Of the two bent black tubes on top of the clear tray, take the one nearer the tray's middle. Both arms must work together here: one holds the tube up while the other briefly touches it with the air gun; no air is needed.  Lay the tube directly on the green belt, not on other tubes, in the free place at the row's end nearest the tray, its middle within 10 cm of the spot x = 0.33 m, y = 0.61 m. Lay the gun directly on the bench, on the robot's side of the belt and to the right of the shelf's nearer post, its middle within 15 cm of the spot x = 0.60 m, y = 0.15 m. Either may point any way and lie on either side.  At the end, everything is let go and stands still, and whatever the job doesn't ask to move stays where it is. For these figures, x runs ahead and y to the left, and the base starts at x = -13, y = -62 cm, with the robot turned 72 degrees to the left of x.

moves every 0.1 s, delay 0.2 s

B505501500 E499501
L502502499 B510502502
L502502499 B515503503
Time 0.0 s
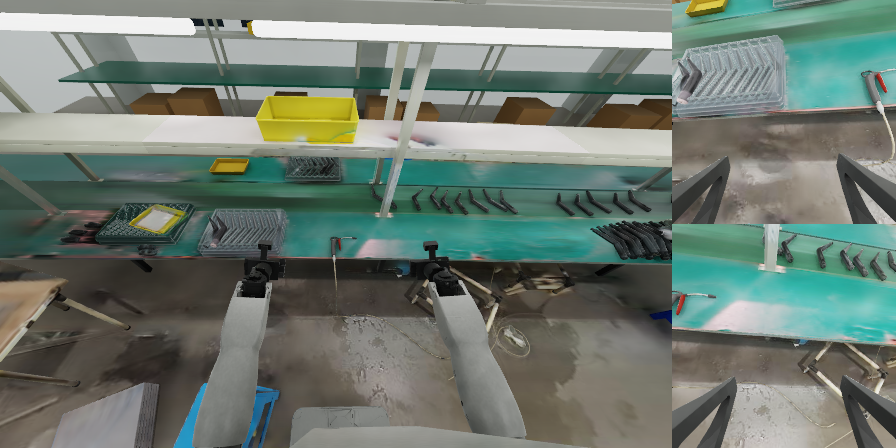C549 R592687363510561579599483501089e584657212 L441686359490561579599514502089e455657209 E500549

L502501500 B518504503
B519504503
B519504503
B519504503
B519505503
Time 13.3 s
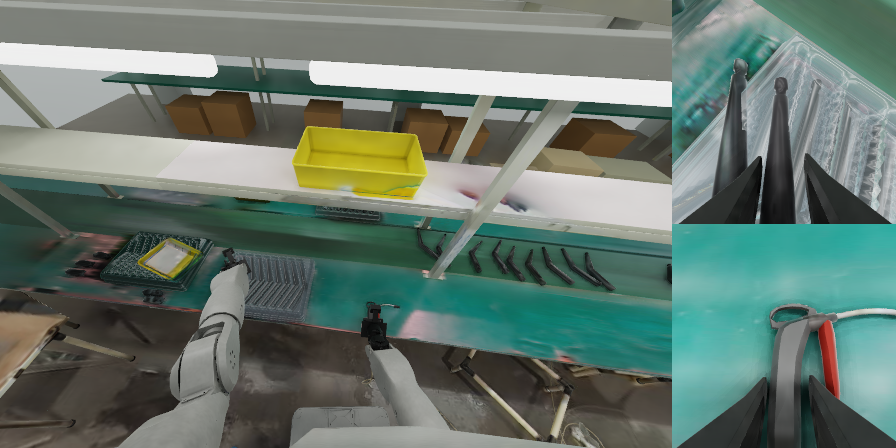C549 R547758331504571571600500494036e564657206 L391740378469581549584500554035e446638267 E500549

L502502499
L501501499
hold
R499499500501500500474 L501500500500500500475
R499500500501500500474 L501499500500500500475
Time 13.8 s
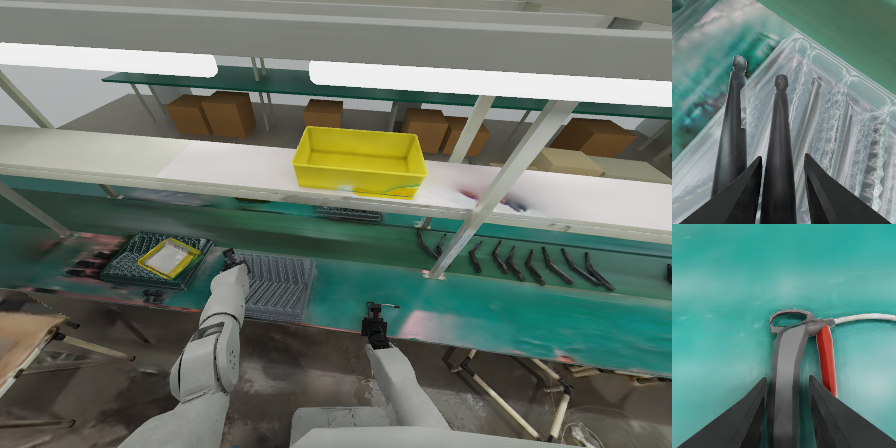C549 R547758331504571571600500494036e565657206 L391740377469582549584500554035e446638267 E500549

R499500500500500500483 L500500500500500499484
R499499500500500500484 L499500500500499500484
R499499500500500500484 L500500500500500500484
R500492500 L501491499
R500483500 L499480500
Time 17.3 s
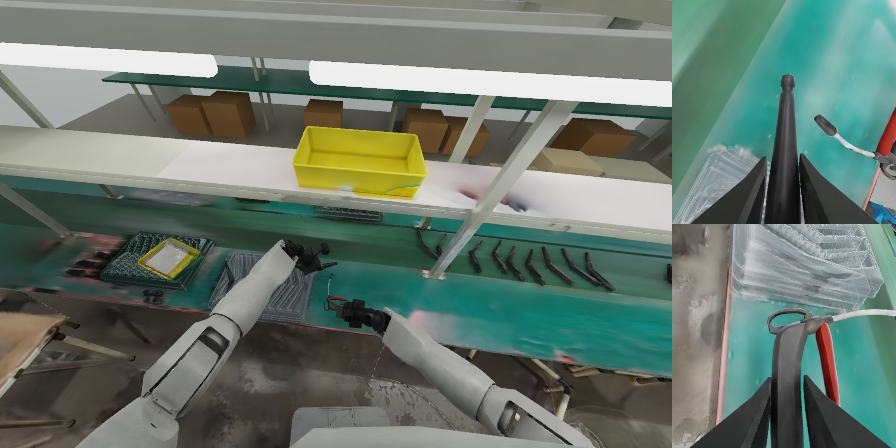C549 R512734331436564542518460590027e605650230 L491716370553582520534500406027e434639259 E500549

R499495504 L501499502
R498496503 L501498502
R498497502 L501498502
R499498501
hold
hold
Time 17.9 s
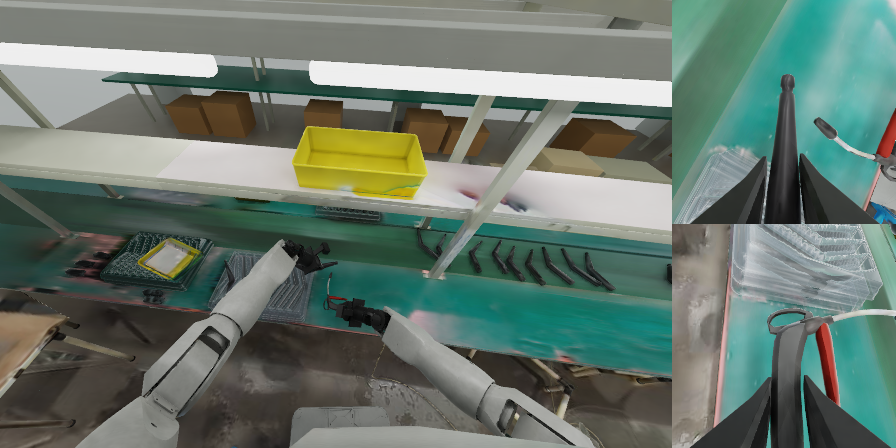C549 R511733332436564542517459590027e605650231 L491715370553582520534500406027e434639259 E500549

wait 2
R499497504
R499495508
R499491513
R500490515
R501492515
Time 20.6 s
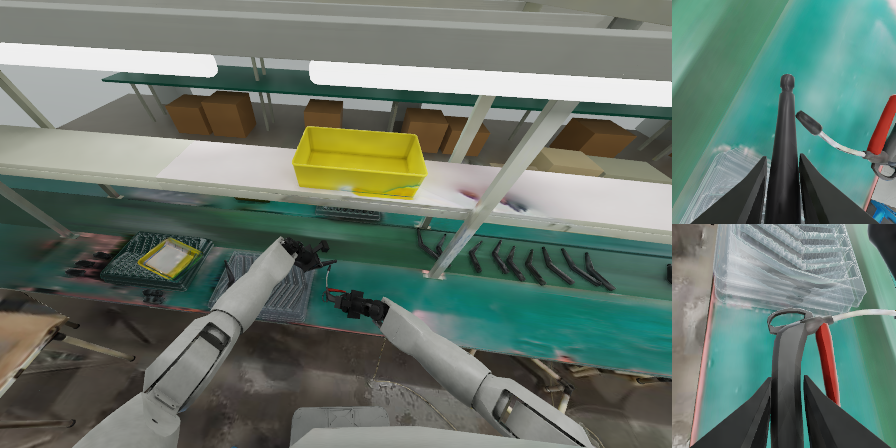C549 R510728338435563543520459589027e605649232 L490714372553582520536500407027e434640258 E500549

R564523470488518504490 L490519475500479502490
R565521470488519504490 L490521472500478502490
R561519469488519505490 L491518474501478501490
R559518470488519506490 L494516475501478500490
R560517471488518506490 L495516474500478500490
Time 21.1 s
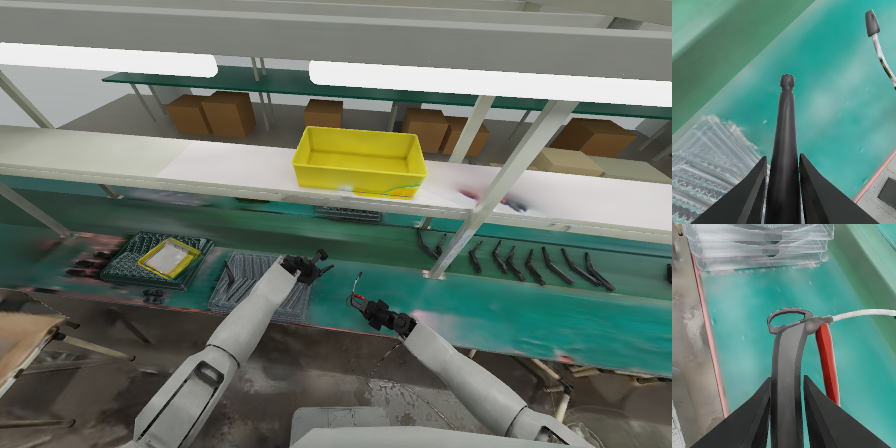C549 R540734330445565552552477582027e614648216 L488721361543582537566500425027e436648240 E500549

R553516472489516505490 L496514477500481501490
R546514475490514504490 L497512480500484501490
R533512478492510503490 L496509486501487501490
R526510481494508503490 L494505493501489502490
R517507486496505502490 L493503496501491502490
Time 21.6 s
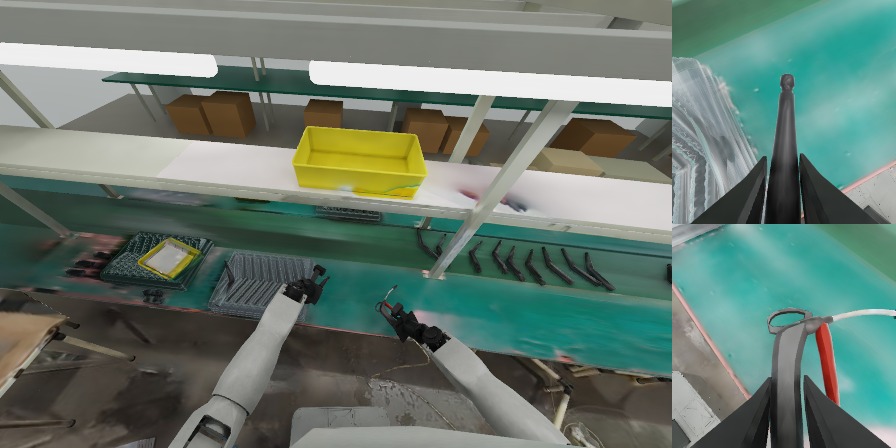C549 R566738323455570556575495566027e620646204 L488728348531582548585498448027e446655221 E500549

R513507488496504501490 L493502499501493502490
R507506488497502501490 L493501502501495502490
R506504491 L492500504501497502490
R502504492 L491498506501497503490
R500504493 L490498506501498503490
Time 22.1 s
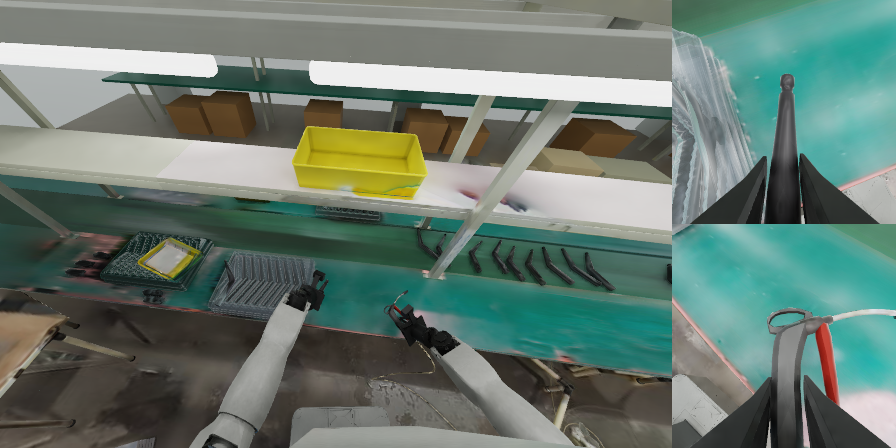C549 R572739321458571557580499560027e621645201 L489730345528582549589497455027e451656216 E500549

R500503494 L492497507502498502490
R500503493 L491498507502498503490
R500503493 L492499504
R500503494 L497500502
R499502496 L498499502
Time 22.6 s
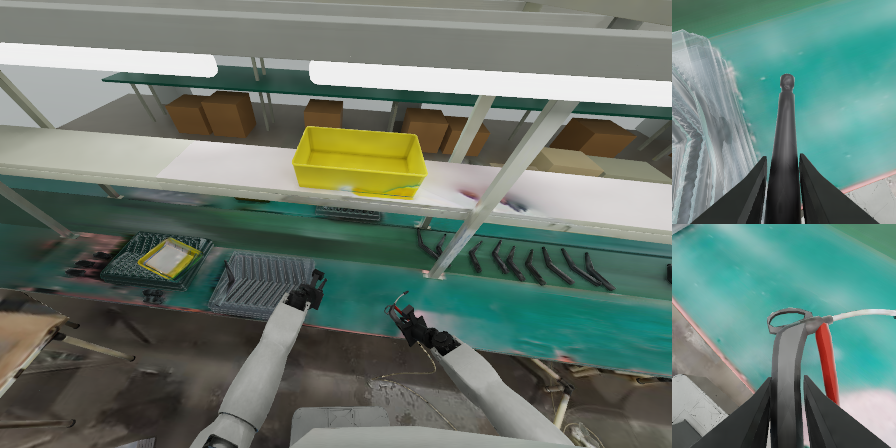C549 R572740321458571557580499560027e621645200 L487729346525582551590499456027e451656216 E500549

L498499502
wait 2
B505498495
B510497490
B514495485
B517494484
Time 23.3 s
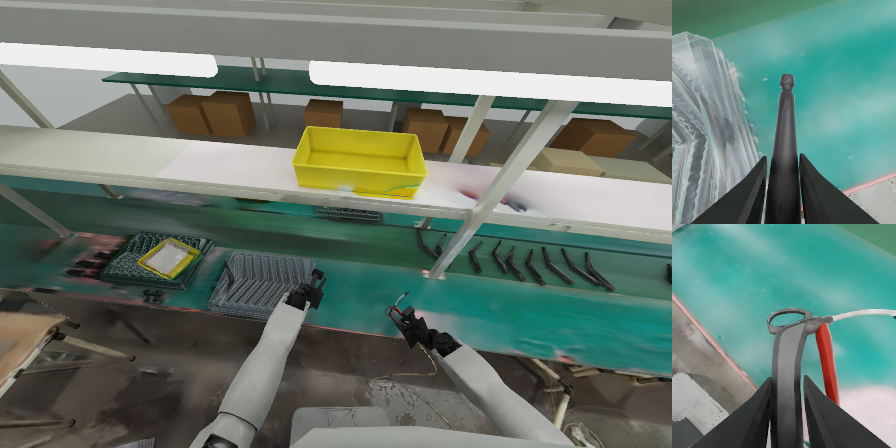C549 R572740320458571556580500560027e621645200 L486729347525582551590500457027e451656217 E500549

B518494482
B519493483
B519493483
B519493483
B519493483
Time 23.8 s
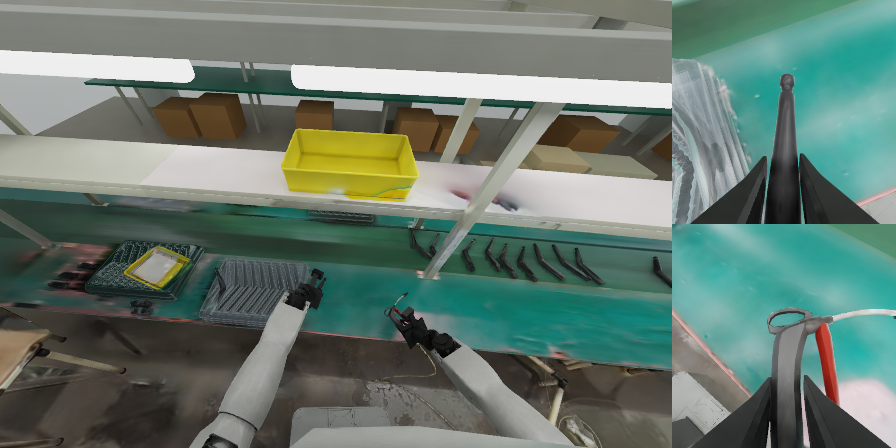C549 R572740319457571556580500561027e621645200 L486729347525582551590500457027e451656216 E500549

B519493483
B519493483
B519493483
B519493483
B519493483
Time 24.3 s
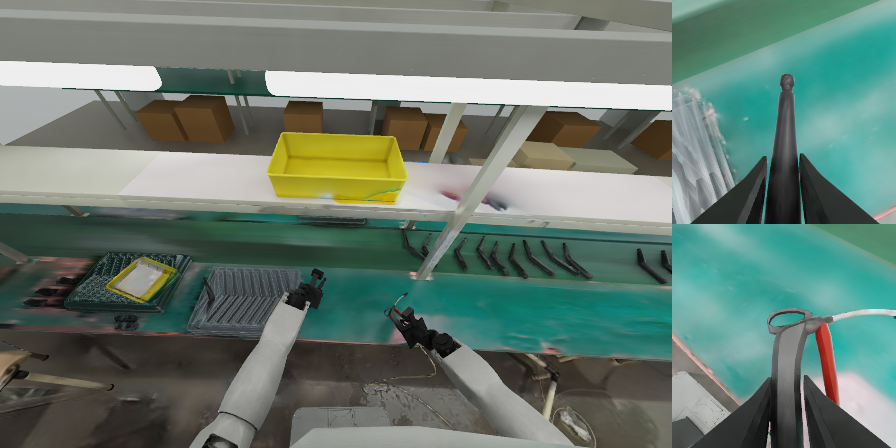C549 R572740319457571556580500561027e621645200 L486729347525582551590500457027e451656216 E500549

B519493483
B518493483
B518493483
B518493483
B519494483
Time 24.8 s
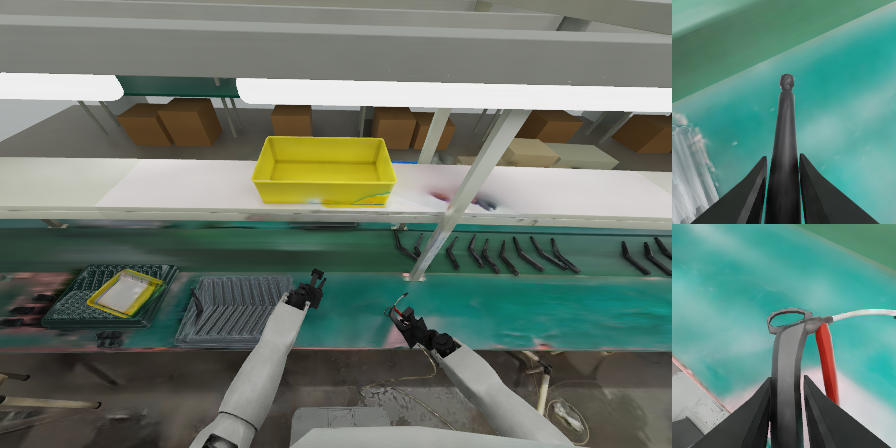C549 R572740319457571556580500561027e621645200 L486729347525582552590500457027e451656216 E500549

B519494483
B519494482
B519493482
B519493483
B519493483
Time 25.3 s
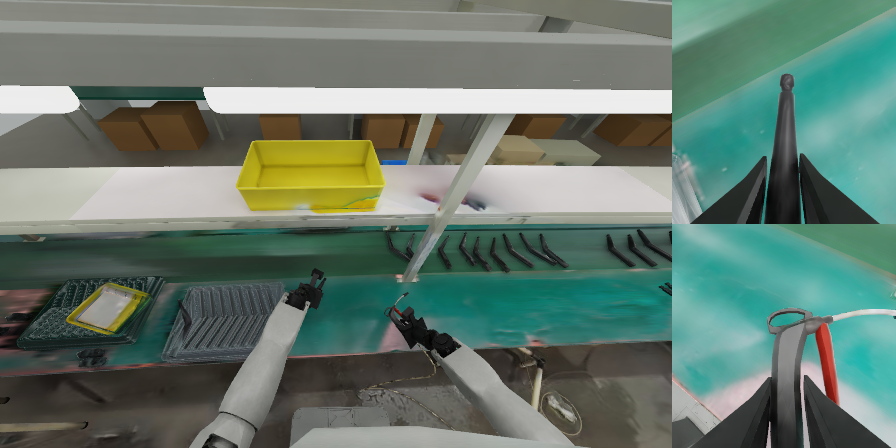C549 R572740319457571556580500561027e621645200 L486729347525582552590500457027e451656216 E500549

B519493483
B519493483
B519493483
B519493483
B519493483
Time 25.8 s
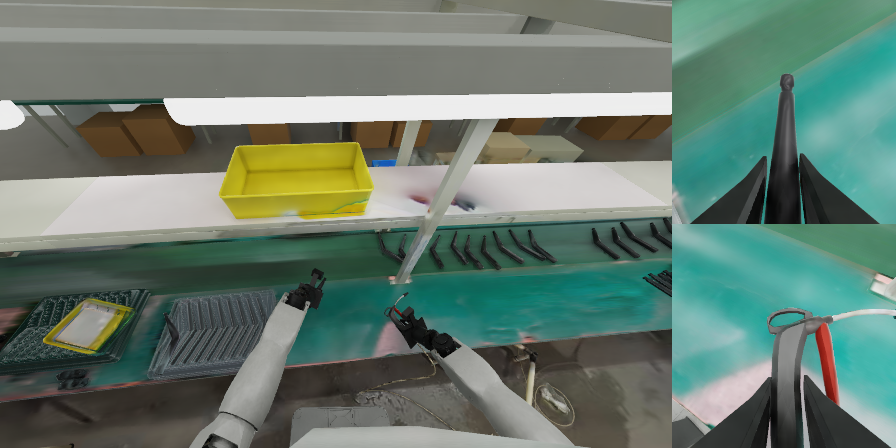C549 R572740319457571556580500561027e621645200 L486729347525582551590500457027e451656216 E500549

B519494483
B519494483
B519494483
B519493483
B519493483
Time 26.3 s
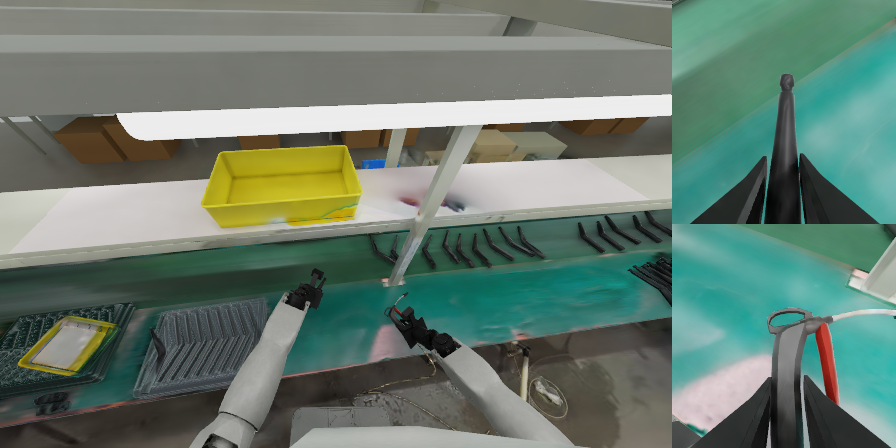C549 R572740319457571556580500561027e621645200 L486729347525582552590500457027e451656216 E500549

B519493483
B519493483
B519494483
B519494483
B519494483
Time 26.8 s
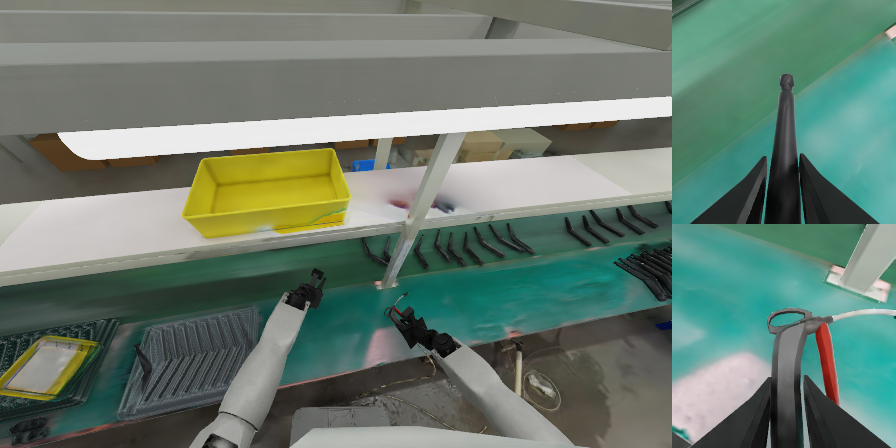C549 R572740319457571556580500561027e621645200 L486729347525582552590500457027e451656216 E500549

B519493483
B519493483
B519493483
B519493483
B519494483
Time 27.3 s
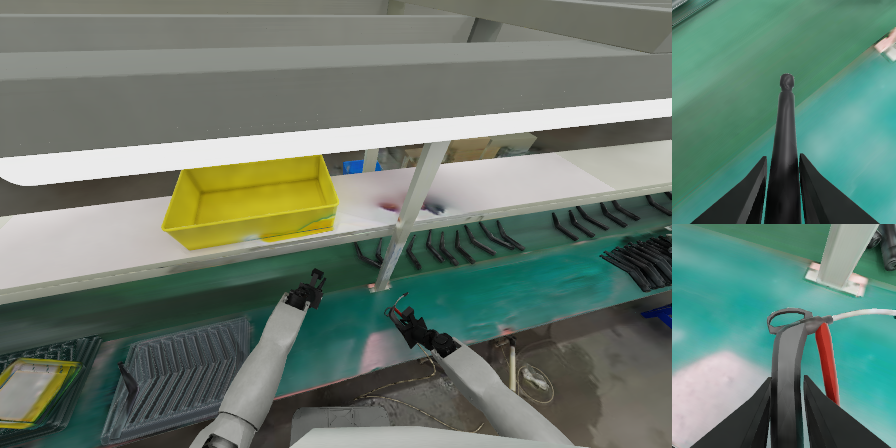C549 R572740319457571556580500561027e621645200 L486729347525582551590500457027e451656216 E500549

B519494483
B519494483
B519493483
B519493483
B519493483
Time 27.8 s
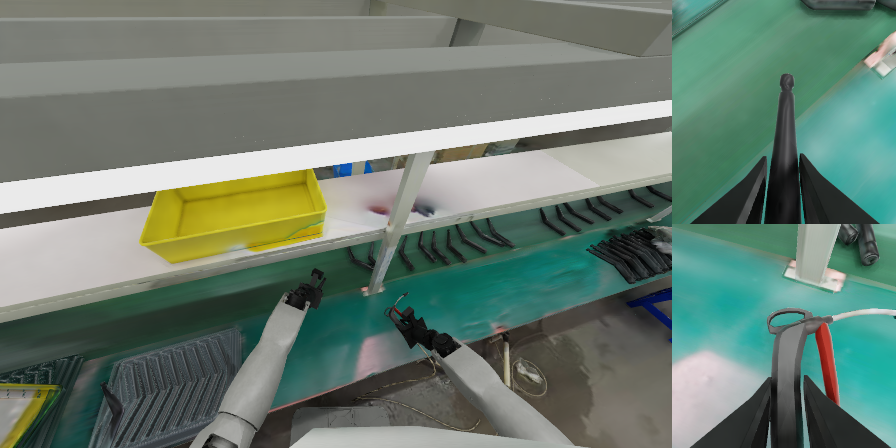C549 R572740319457571556580500561027e621645200 L486729347525582551590500457027e451656216 E500549

B519494483
B519494483
B519494483
B519494483
B519493483
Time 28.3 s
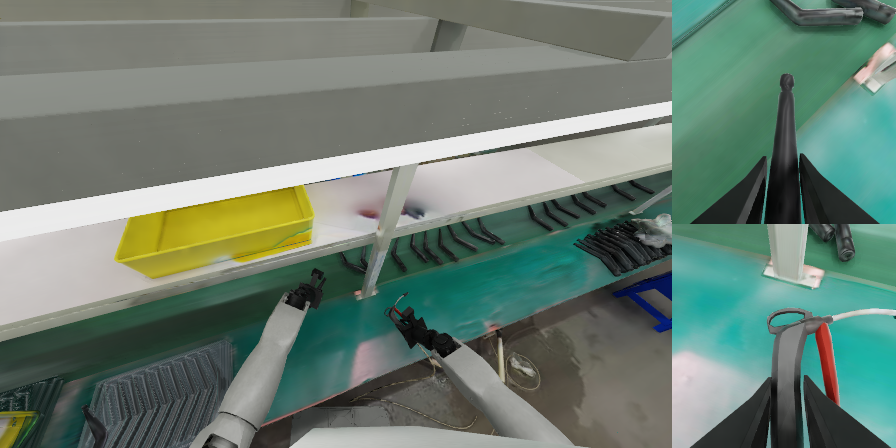C549 R572740319457571556580500561027e621645200 L486729347525582551590500457027e451656216 E500549

B519493483
B519493483
B519494483
B515496488
B510497493
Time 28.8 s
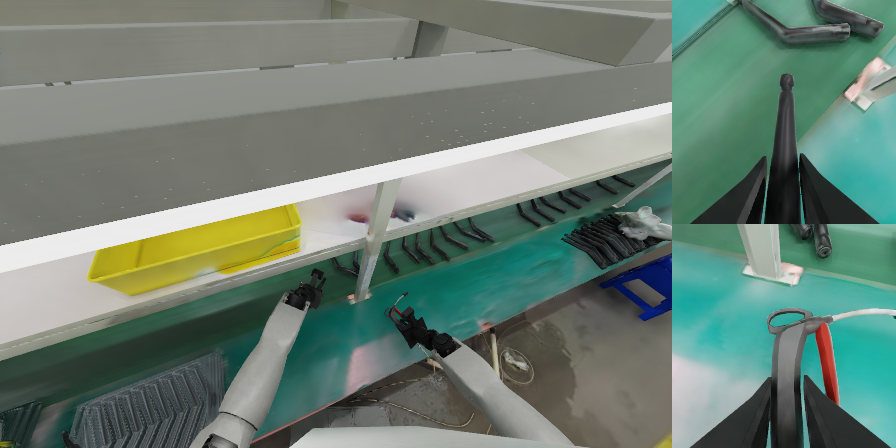C549 R572740319457571556580500561027e621645200 L486729347525582551590500457027e451656215 E500549

B506498497
hold
hold
hold
hold
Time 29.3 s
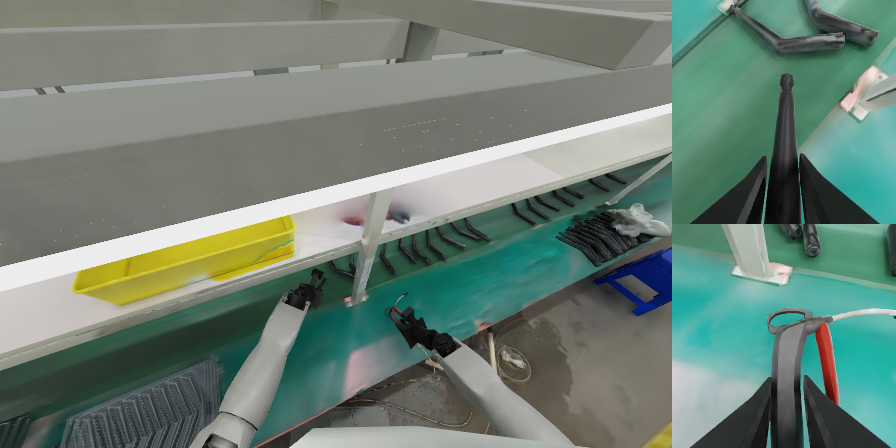C549 R572740320458571556580500560027e621645200 L486729347525582552590500457027e452656217 E500549

R503503500 L496505506500497500490
R505505500499501500490 L492509512499495500490
R509510499 L487515524500490499490
R512514498500502501490 L484517533501487499490
R514518499 L482522540500484499490
R514519500500502500490 L482525544500483499490
R508519501 L484522542500485498490
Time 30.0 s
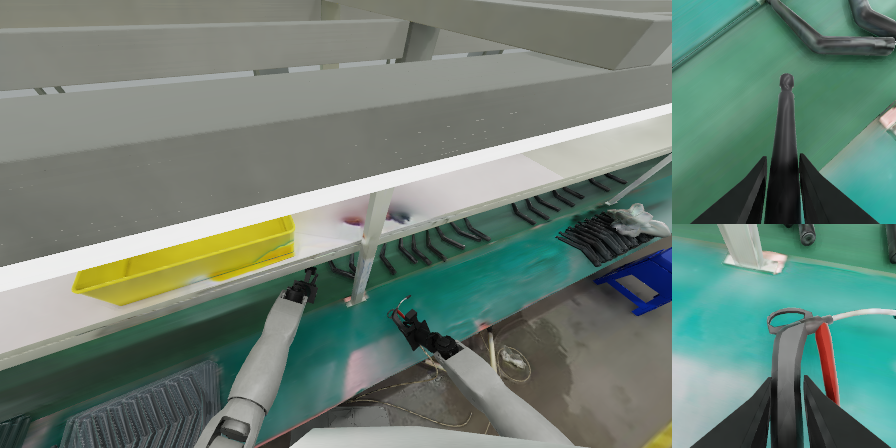C549 R578746318459571557581500559027e621645201 L476738357513583555597502474027e458655227 E500549

R503516503 L488517539501487498490
R500512504 L491515529501490499490
R498510503 L495514522500493499490
R497508502 L499513514500496499490
R497507502 L500513508
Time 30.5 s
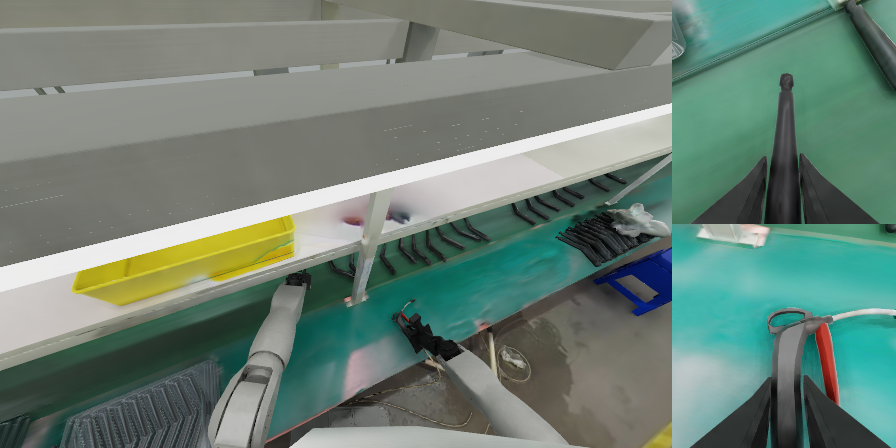C549 R582754318460571557582500557027e618647203 L467748374502582557600501495027e466650247 E500549

R497505502 L501512504
R497505502 L501512501
R497504502 L502509502
R497503502 L502506503
R497502502 L503503504
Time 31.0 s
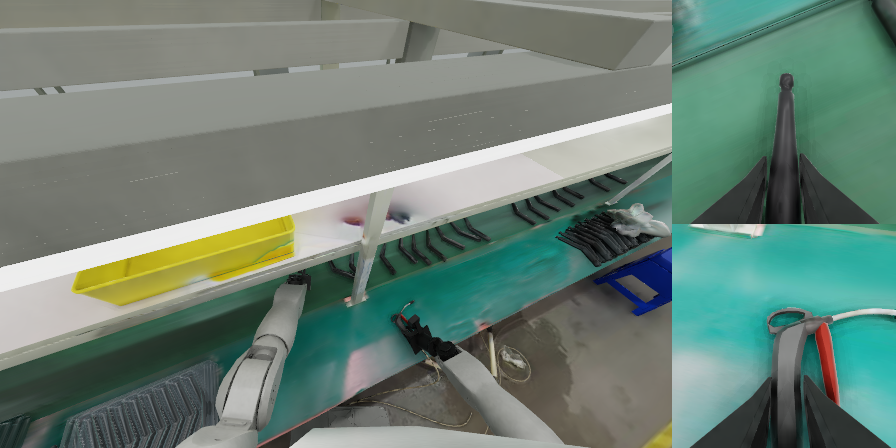C549 R582758318460572557582500557027e616647205 L466756374500582557600501497027e468646256 E500549

R498501502 L503502503
R498500501 L503500502
R498500502 L502499502
R498500501 L502499502
R497500501 L502498502
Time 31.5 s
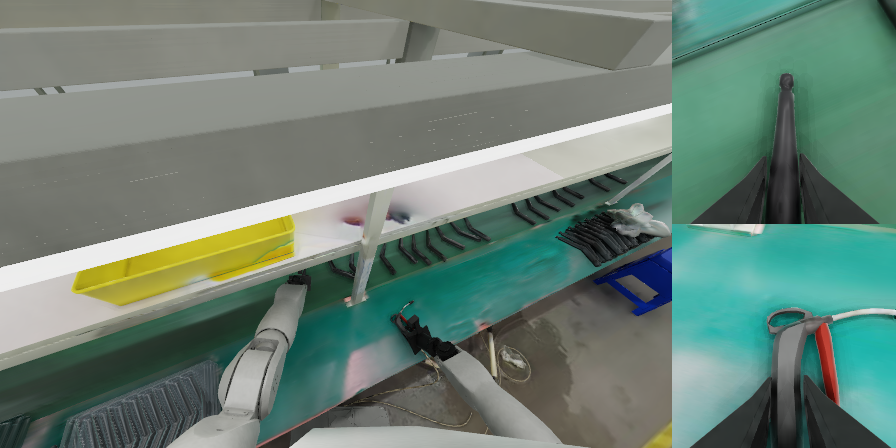C549 R582758318460571557582500557027e615648205 L466757375500582557600501497027e468644259 E500549

L502498502
L502499501
hold
hold
hold
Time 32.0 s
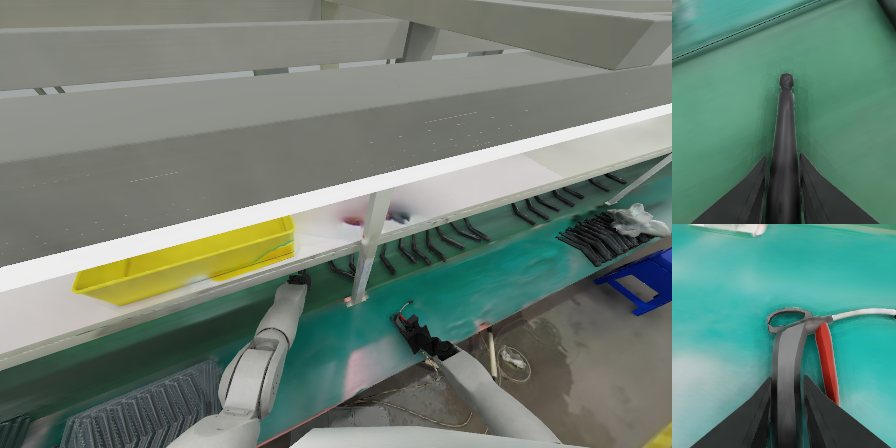C549 R581758318459571557582500558027e615648206 L466757375501582557600501497027e468644259 E500549

hold
hold
R501500500500501500514 L500500500500499500518
R501500500500501500511 L500500500500499500518
R500500499499500500508 L501500500500500500514
hold
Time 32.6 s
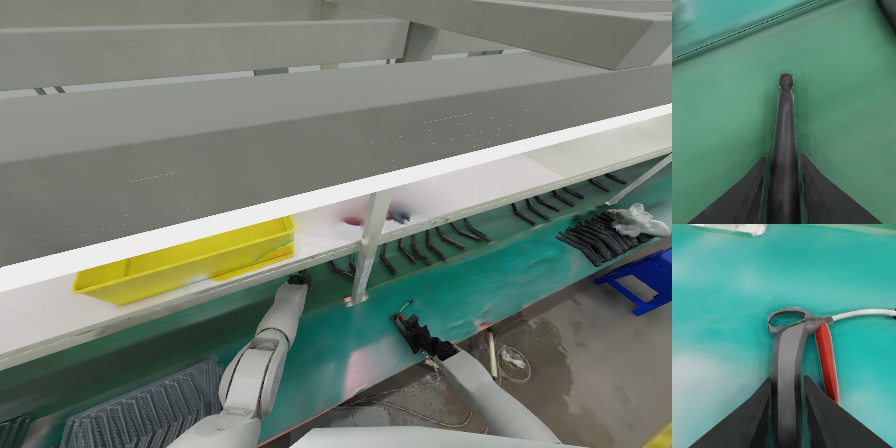C549 R581758318459571557582500558036e615648206 L467757375501582557600500498041e469644259 E500549

hold
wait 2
R500494499 L499493496
R500487500 L499485492
R500475498 L499472484
R507470493 L497472470
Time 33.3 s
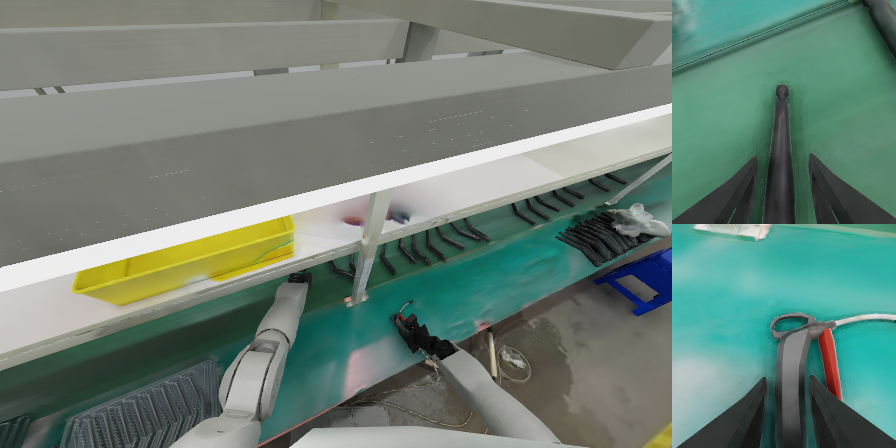C549 R578755320458571557581501558036e617647204 L468751377501581559600500497043e468646254 E500549

R513464485 L493474451e486525427
R516462478 L492473440e485522419
R515469476 L493476440e486516425
R513478477 L496479442e488512430
R509485484 L498484452e490507445
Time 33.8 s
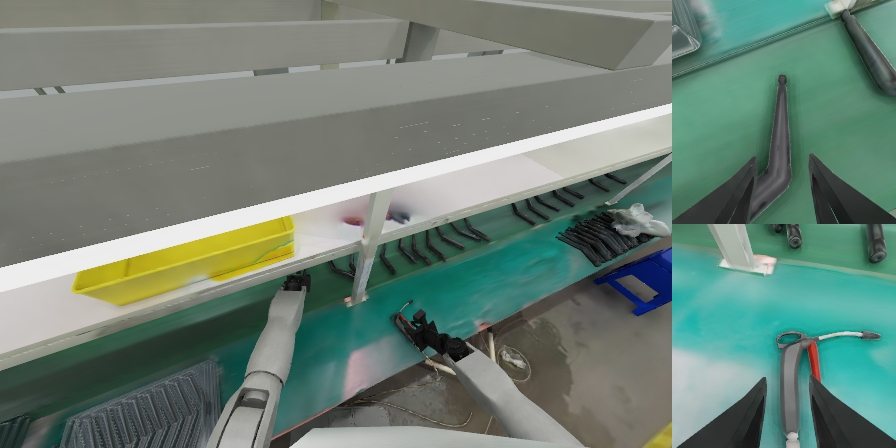C549 R583736315459570558581500558036e626641195 L467739362501581558600500499043e466654230 E500549

R507490488 L498490465e492504461
R503495493 L497497482
R502499497 L498502494
R503501498 L499498502
R503501499 L499498502
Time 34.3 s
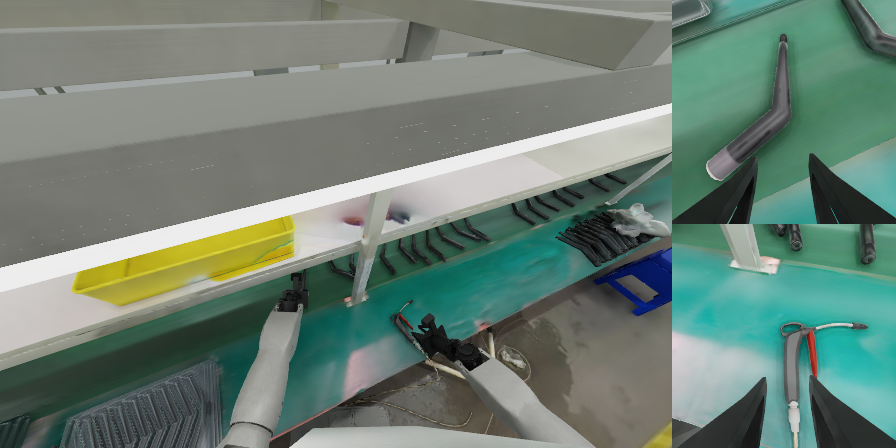C549 R585732310458571557581501558036e631637190 L467737347501582557600500499043e463657213 E500549

R502501499
R502501498
R502501499
R501501499
hold
hold
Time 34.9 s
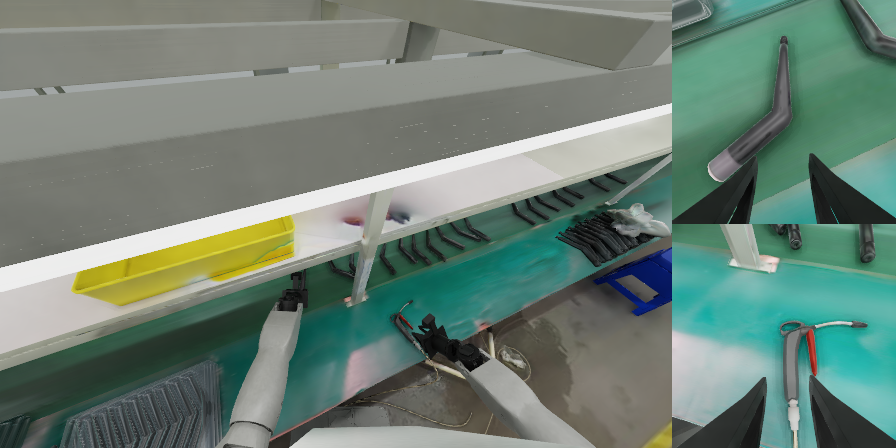C549 R585732310459571557581501558036e632636190 L466736347501582557600500499043e463657213 E500549

hold
hold
hold
hold
hold
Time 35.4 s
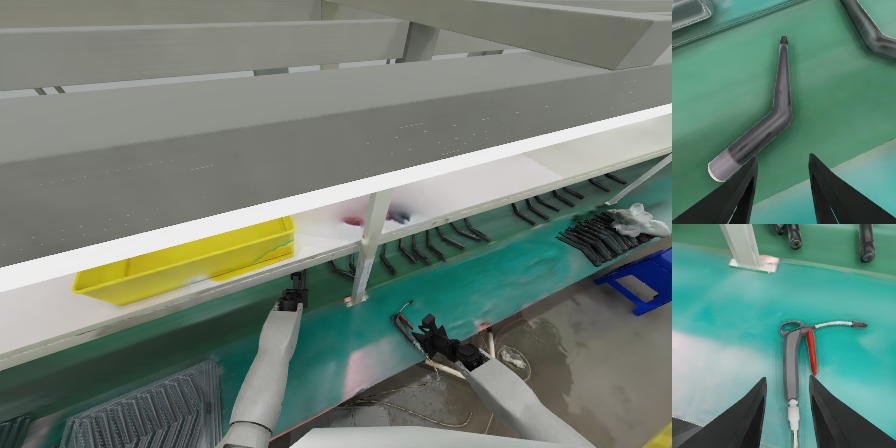C549 R585732310459571557581501558036e632636190 L466736347501582557600500498043e463657213 E500549

hold
hold
hold
hold
hold
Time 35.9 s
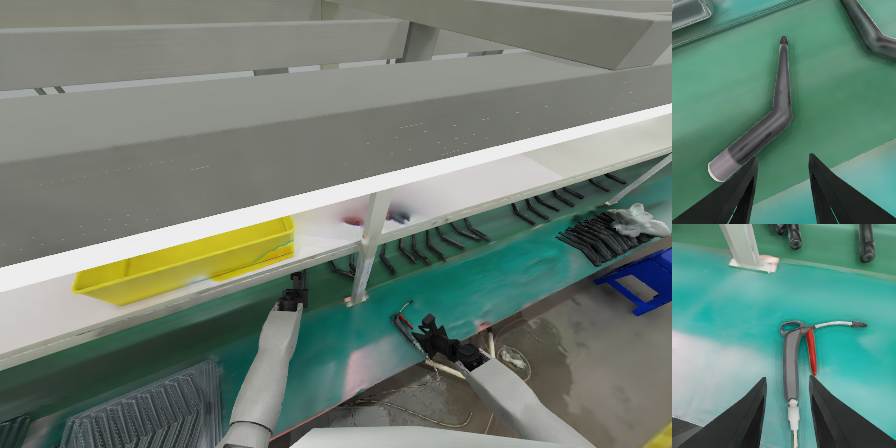C549 R585732310459571557581501558036e632636190 L467736347501582557600500498043e463657213 E500549

done
